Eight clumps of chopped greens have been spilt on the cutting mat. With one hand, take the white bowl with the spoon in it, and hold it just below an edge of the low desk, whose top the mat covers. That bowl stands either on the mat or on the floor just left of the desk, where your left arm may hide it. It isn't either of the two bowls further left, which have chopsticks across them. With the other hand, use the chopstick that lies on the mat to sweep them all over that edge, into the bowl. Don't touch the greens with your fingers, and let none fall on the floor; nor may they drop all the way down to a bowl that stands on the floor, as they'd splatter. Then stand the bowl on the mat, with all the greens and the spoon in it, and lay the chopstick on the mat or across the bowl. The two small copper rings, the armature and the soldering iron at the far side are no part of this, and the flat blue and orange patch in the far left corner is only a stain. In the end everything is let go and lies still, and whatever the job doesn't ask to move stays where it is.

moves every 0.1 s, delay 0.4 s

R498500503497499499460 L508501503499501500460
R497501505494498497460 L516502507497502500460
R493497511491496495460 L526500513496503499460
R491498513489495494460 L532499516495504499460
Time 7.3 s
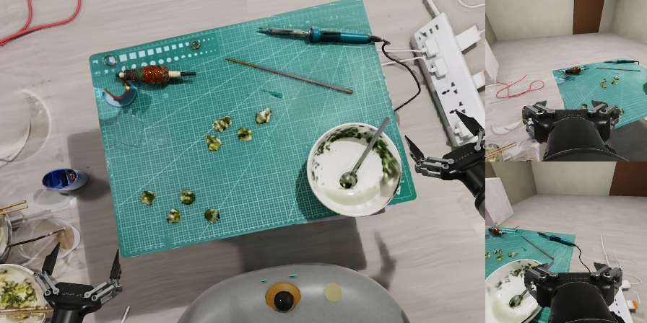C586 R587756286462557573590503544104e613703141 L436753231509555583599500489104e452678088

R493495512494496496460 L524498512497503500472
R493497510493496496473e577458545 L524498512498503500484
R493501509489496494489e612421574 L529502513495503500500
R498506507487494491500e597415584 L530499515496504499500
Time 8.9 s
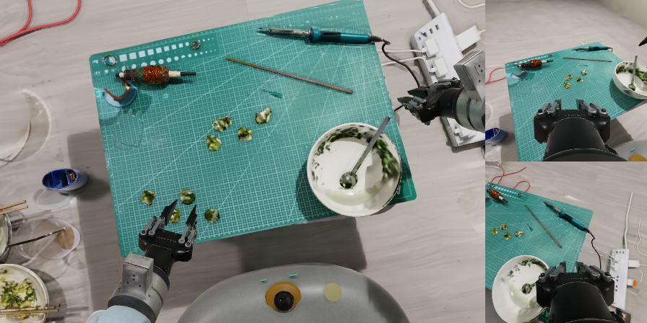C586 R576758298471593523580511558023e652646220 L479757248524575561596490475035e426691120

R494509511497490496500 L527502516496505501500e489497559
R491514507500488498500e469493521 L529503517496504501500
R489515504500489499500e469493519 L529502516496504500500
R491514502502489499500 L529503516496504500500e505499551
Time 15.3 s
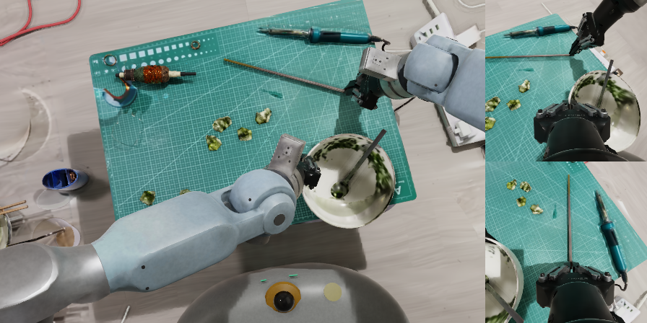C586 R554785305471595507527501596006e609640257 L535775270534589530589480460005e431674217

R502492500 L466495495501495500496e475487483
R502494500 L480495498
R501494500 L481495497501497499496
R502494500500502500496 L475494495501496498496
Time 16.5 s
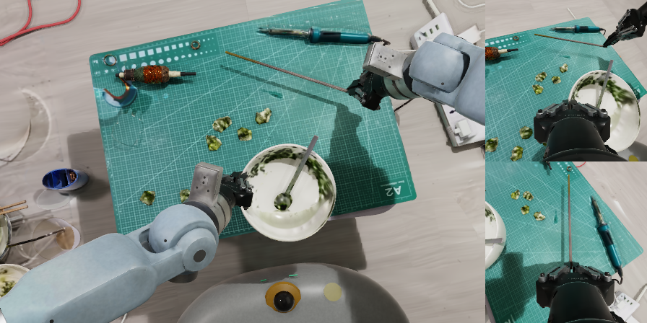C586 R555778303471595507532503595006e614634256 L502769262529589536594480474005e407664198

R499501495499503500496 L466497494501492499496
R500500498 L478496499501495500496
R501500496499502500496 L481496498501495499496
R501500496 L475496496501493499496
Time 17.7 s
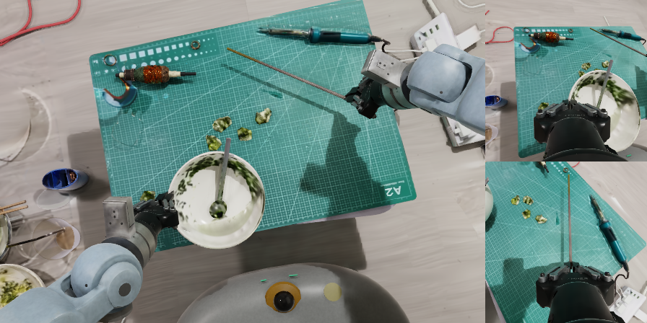C586 R553777300471595508540504591006e617634254 L468770252518589541598480501005e394655172

R499501491499504501496 L463498494501490500496
R500501494 L477497499501494500496
R499500493499502500496 L476497499501494500496
R500501492499503500496 L471497498502492499496e498493483
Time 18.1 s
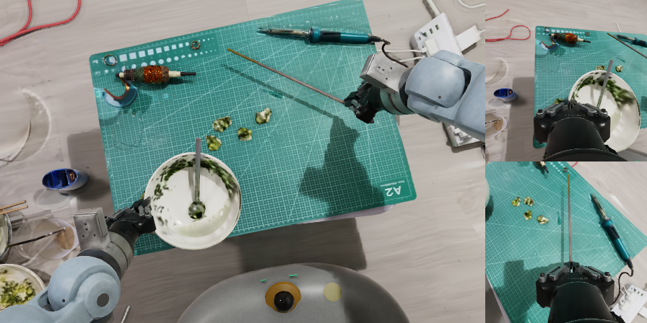C586 R553777297471595508543506590006e618634254 L456770249514589543597480511005e392651165

R499501490499503500496 L461498496501490500496e498491480
R500501493 L475499498501493500496
R499500493500502500496 L476497500502494500496
R499501493500504500496 L471497498501492500496
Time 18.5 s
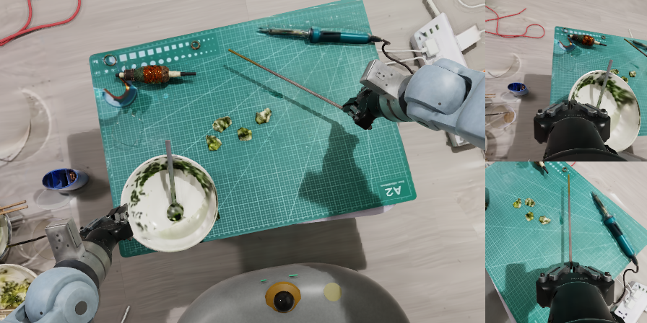C586 R552777294470595508547507588006e620635253 L445770247510589545596479521005e391647159

R498502489498504500496 L460498496501490501496
R500501493 L474497500502493501496
R500500494500502500496 L474498499501494501496
R500501493500503500496 L470498497501492500496
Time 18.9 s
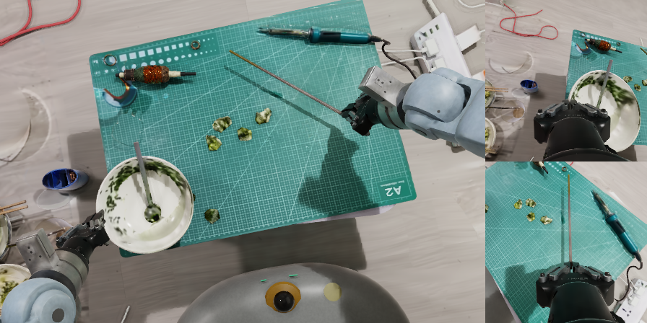C586 R551777292470595509550507586006e621635252 L436770244506589545593479529005e390644154

R498501489499503501496e500498500 L460497495501490501496
R499501493e498497501 L473497499502494500496
R501501494499502500496 L475497500502494500496
R499500494499503500496 L468498497501492500496
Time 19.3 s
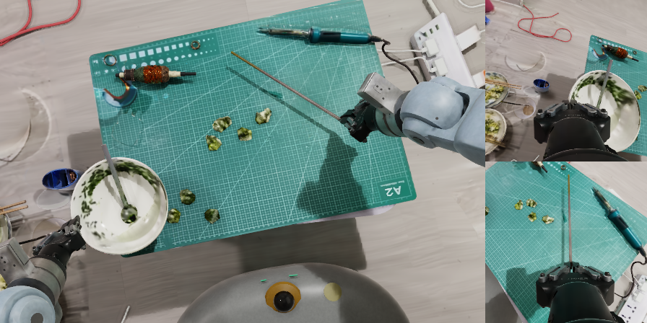C586 R551778289471595510554508584006e622636252 L423770241500589545589480541005e390640150

R498500492499503500496 L460498496501490501496
R499500493 L472497499502493501496
R500501493499502500496 L475502500502494501496
R500501492499504500496 L470508498501493500496
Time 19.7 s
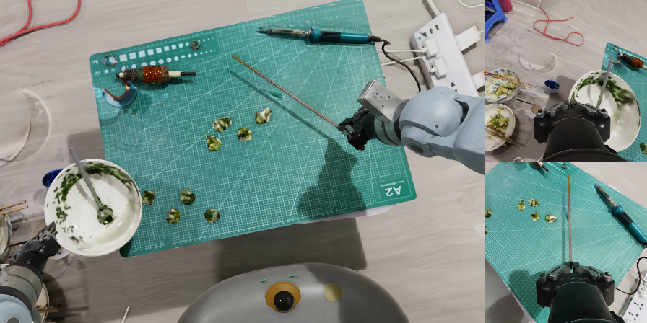C586 R550778285470595509557510581006e622635251 L411770238496589545584479550005e390637147

R498501490499504500496 L463511495501492501496
R497501489499504500496 L475521498501495501496
R498501490499504501496 L488531501
R498501490499503501496 L496534502500498500496
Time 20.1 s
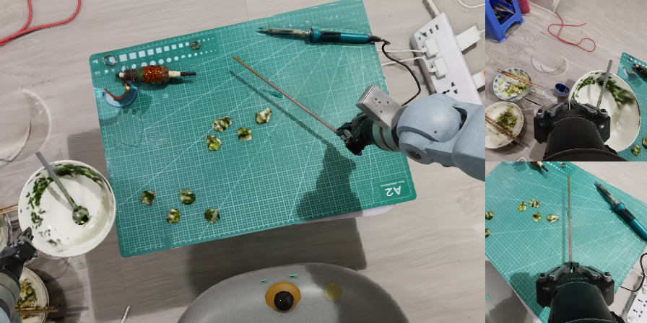C586 R549778283470595510560511579006e623636251 L400771235491589545578479558005e390635145

R499501490499503500496 L494533502e503528509
R497501490499503501496 L495533504e505530507
R498501490499504501496 L497534503
R499503491499504500496 L497534504
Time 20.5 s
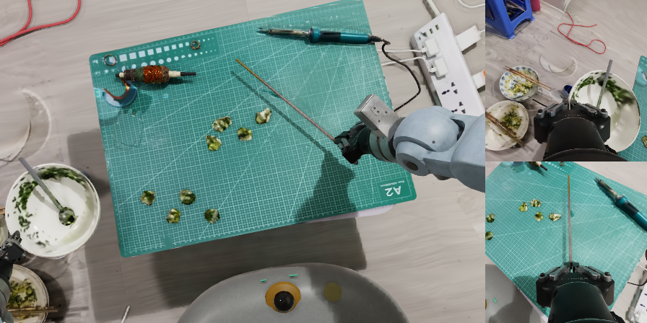C586 R548779279470595510565513575006e625637250 L392782233488589544575479563005e390640149

R497504491499503500496 L499533506
R498504492499503500496 L500528504
R498506492 L512517506
R497507493499502500496 L521508509
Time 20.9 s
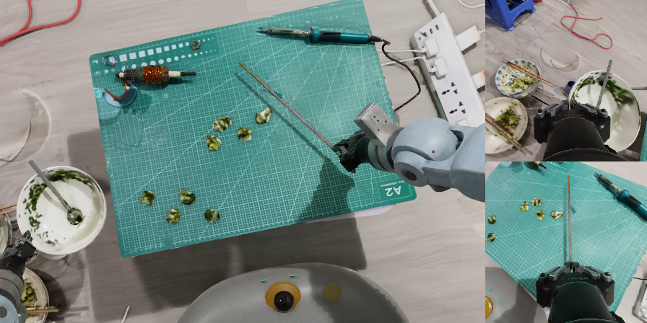C586 R547779275470595510568514572006e626638249 L392796233487589543574480564005e392652153

R498505495 L521503510
R499504499 L520500509
R500505500 L515498508
R500506499500501500496 L519498509e503507498
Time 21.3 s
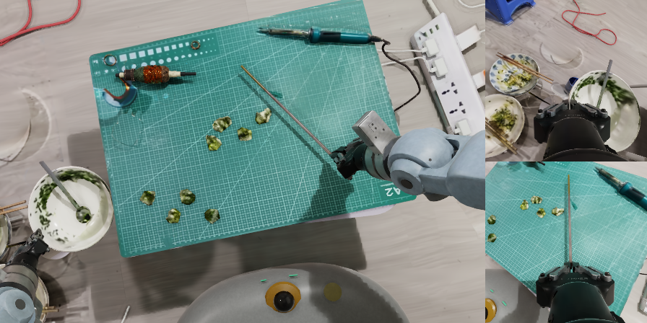C586 R547782272470595510571515569006e626640249 L395806234486589543574481564005e394660157

R500505500 L518498509e503507497
R500503501 L511498507
R500503502 L508498507
R500503502 L507497508
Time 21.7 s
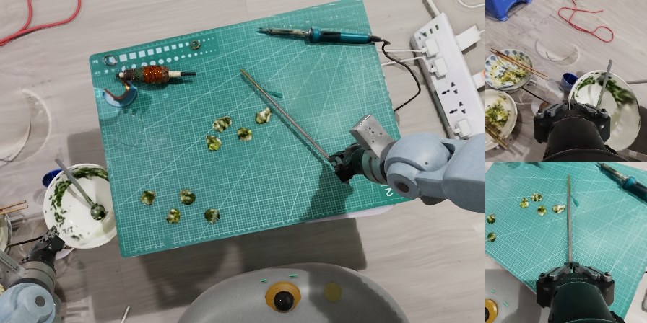C586 R546783270470595510572516568006e625642249 L402807235486589543574481564005e395663158

R500504501 L508497508
R500504501 L508497508
R500504501499500499496 L508497508
R500503501 L508497508
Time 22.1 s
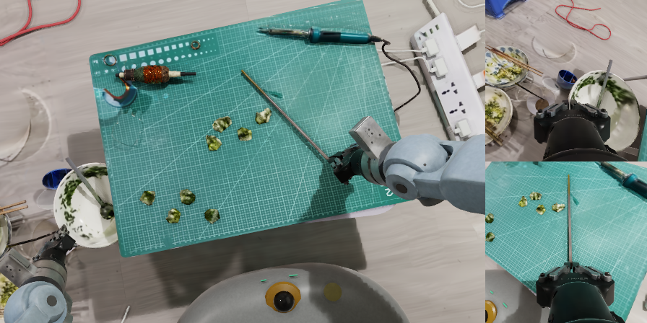C586 R546785270470595510572516567006e624643249 L407807235486589543574481564005e396664157

R501502501e502504498 L505497508
R502501500e503503497 L502497507
R502501501 L500497507
R502501501 L500497507
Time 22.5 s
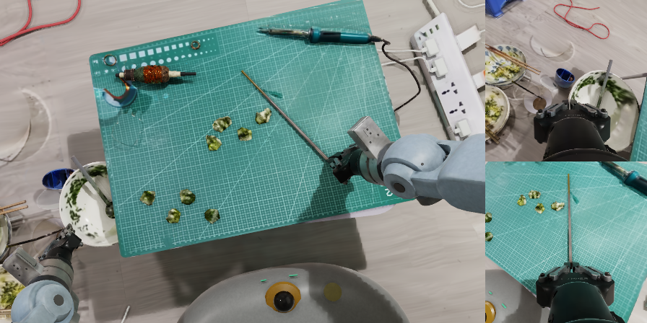C586 R546786270471595509573516567006e624644250 L409807236486589543574481564005e396665157

R502501501 L500498506
L499498504
L499499502
hold
